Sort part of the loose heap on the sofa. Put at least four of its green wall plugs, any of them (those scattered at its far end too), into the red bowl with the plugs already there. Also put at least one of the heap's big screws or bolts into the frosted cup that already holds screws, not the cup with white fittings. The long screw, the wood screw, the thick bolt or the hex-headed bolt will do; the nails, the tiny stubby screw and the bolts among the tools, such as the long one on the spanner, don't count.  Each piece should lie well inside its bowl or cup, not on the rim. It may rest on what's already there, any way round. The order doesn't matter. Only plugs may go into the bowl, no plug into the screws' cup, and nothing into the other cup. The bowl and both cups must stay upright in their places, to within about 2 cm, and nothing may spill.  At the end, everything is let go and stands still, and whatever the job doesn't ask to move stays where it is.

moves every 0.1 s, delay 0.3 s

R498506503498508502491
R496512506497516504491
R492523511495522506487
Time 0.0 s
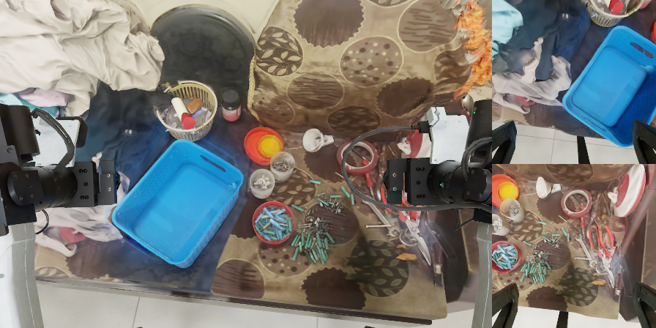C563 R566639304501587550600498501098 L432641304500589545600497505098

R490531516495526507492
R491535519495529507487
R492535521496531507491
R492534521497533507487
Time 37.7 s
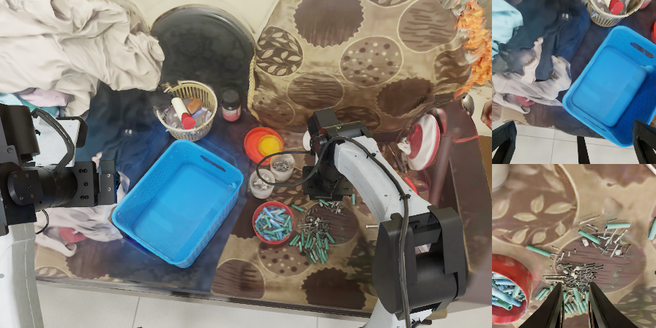C563 R542698319501600499600499496023 L432641304500589545600497505098

R539506513503493500500
R534519513502493500500
R528527513502493500500
R518534509501493499500
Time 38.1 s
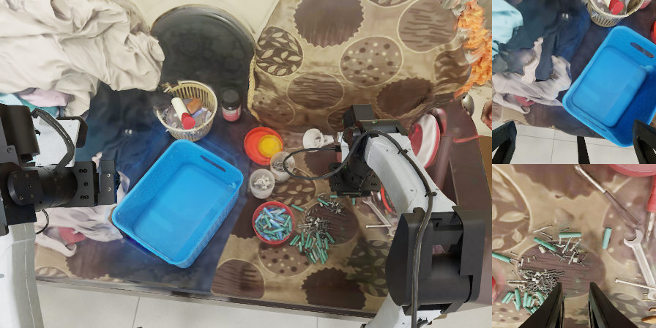C563 R556698321501600500600499498023 L432641304500589545600497505098

R510535505501493499500
R505525505502494499500
R504519506503496499500
R504514507503497499500
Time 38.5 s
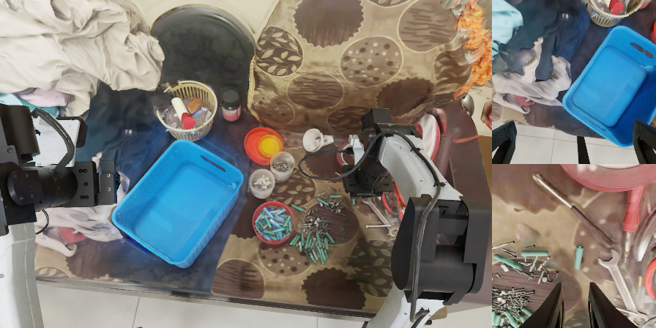C563 R562707322500600499600500502023 L432641304500589545600497505098

R504514506502498499500
R504516503
R504515502
R504513501
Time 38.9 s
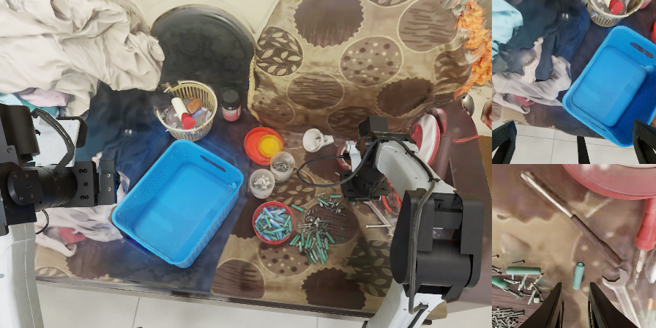C563 R562712323500600501600500504023 L432641304500589545600497505098

R504511502
R504513501
R503508500
R503503500
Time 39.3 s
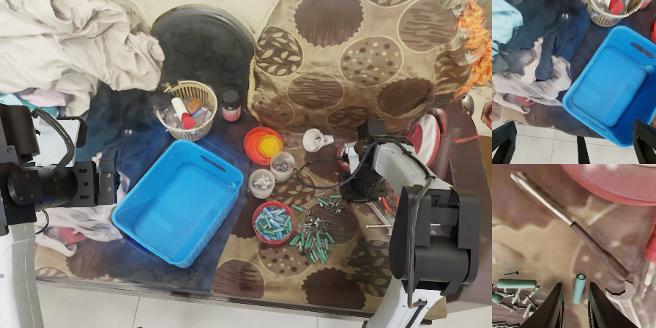C563 R562715323500600500600500505023 L432641304500589545600497505098

R503503500
R504503500
R504504501
R504504502
R504504502
R504504501
R504503502
R503504502
R503504502
R504503502
R504503502
R504504502
R504504502
R504503502501499500485
R504504502501499500485
R503504501500498500492
R503503500
R503503500
R503503500
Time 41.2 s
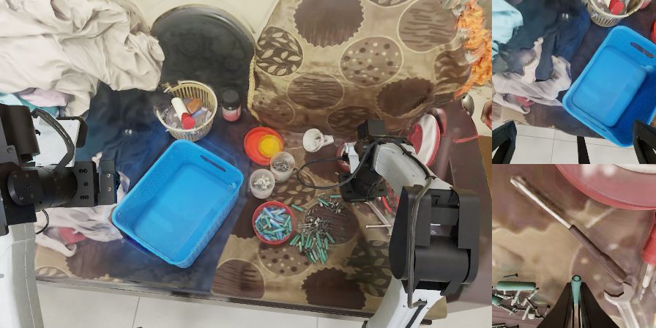C563 R562715324501600501600499505008 L432641304500589545600497505098

R503503499500499499492
R503503500500499499492
R502503499500499500495
R502503499500499500495
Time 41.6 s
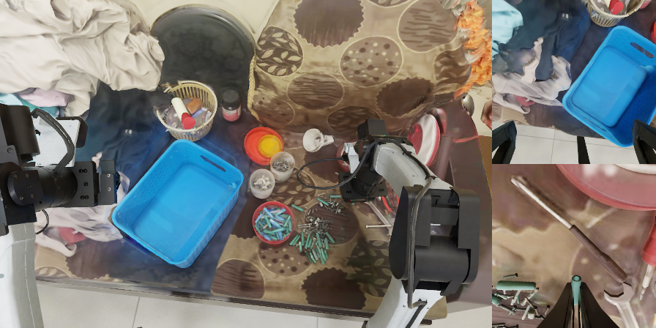C563 R562715324501600501600499505005 L432641304500589545600497505098

R502503499500499500495
R502495499500500500495
R502486499500501500495
R502469499500502500495
R501451499500503499495
R487439498501504499495
R473434494502504499495
R461451486501504500495
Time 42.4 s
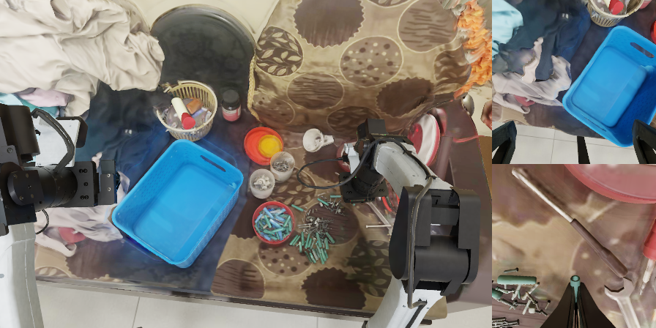C563 R562712323501600499600500505005 L432641304500589545600497505098

R455469482500504500495
R458483481499506500495
R460489482499507500495
R461491483499507500495
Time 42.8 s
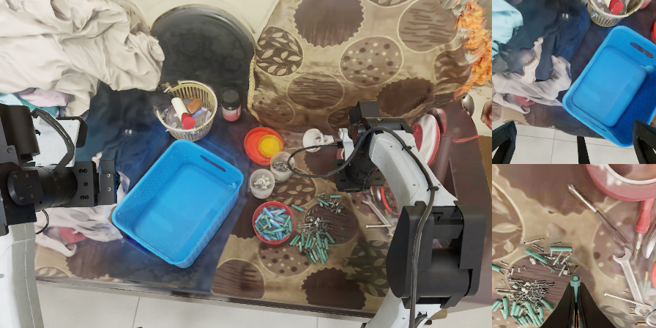C563 R552697323501600502600499505005 L432641304500589545600497505098

R461490484501507500495
R461490485501507500495
R460490485502507500495
R460490487502507500495
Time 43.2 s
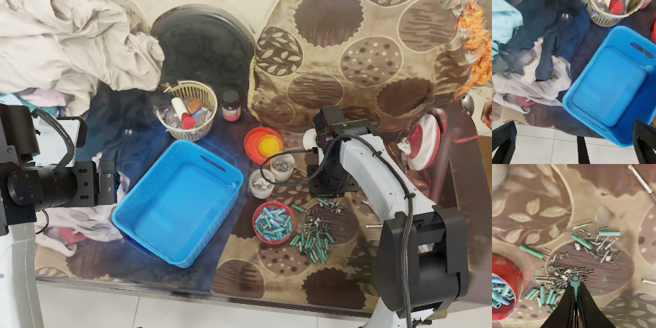C563 R537697319502600500600498503005 L432641304500589545600497505098

R460491487502507500495
R461492489502507501495
R463493491502507501495
R474493496502507501495
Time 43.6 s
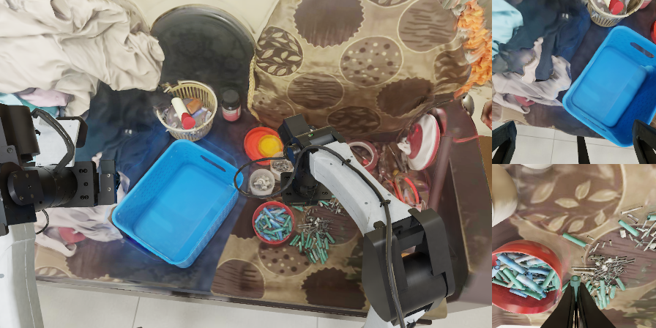C563 R523697314502600499600498501005 L432641304500589545600497505098

R482502500502506501495
R489510502501505500495
R491515502501504500495
R492516501
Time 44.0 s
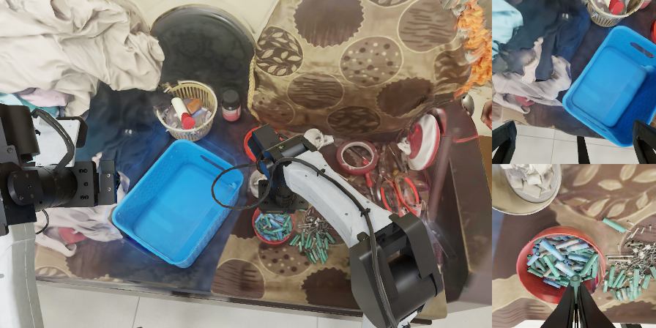C563 R513697310502600501600498498005 L432641304500589545600497505098

R495512500
R497509502
R498509502
R499510501
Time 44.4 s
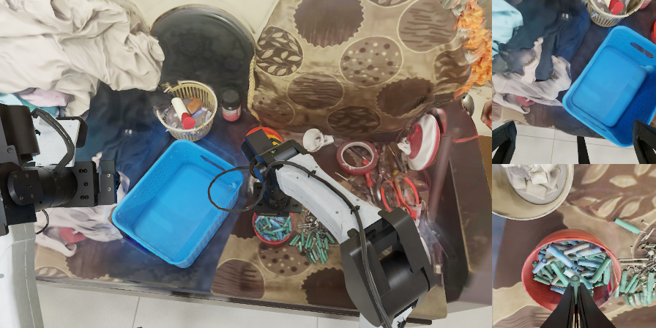C563 R511701310502600500600498495005 L432641304500589545600497505098

R499509501
R499508501
R499507501
R500504500
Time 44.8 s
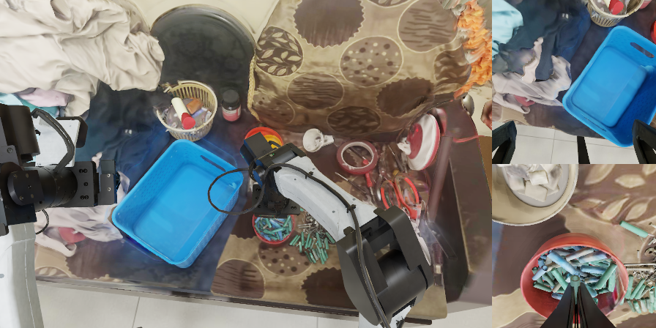C563 R511704310502600501600498495005 L432641304500589545600497505098

R500501500
hold
hold
hold
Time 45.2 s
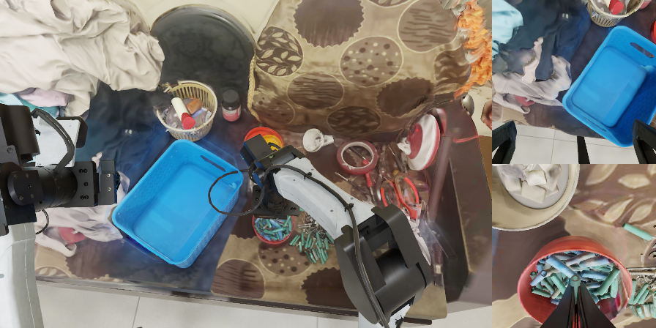C563 R511705311502600501600498495005 L432641304500589545600497505098

hold
R500500501500500500514
R500500501500500500510
R500500501500500500508
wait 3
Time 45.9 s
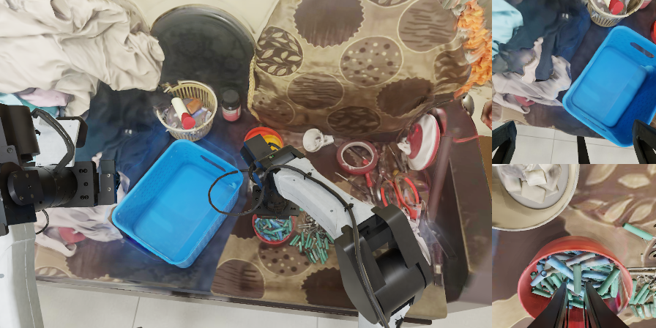C563 R511705311502600501600498494015 L432641304500589545600497505098

R500492500
R500485501
R509474499500498500500
R517465498501497500500
R532469495501495500500
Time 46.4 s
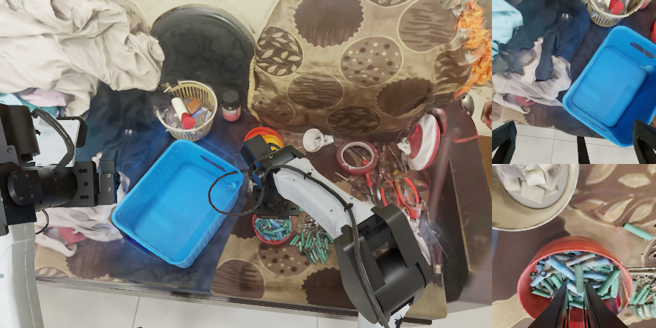C563 R511705310502600500600498494015 L432641304500589545600497505098

R542473494502495501500
R541481494502494501500
R541495489500493500500
R536504490500492500500
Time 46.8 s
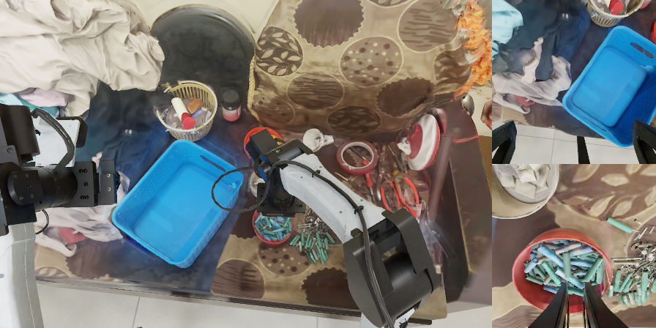C563 R517698311502600501600499496015 L432641304500589545600497505098

R533506492500492500500
R524507498503493501500
R514507502505493502500
R508508503505493502500
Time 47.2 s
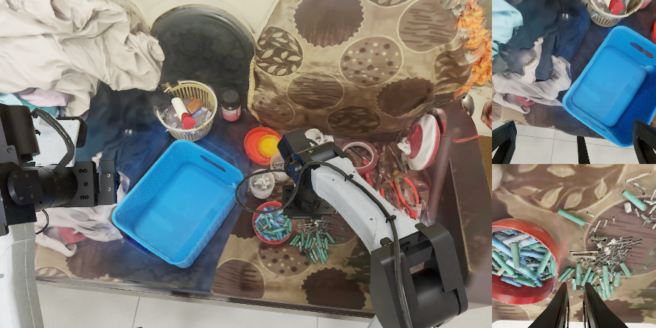C563 R530700307503600497600497499015 L432641304500589545600497505098

R506506504505495502500
R505504506505496501500
R503503505504496501500
R502503504504496501500
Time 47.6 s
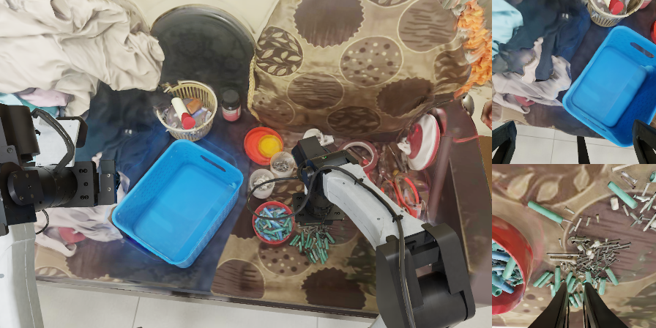C563 R534704306502600497600498504015 L432641304500589545600497505098

R503505503503496501500
R503507501502496501500
R503505502502497500500
R503503502
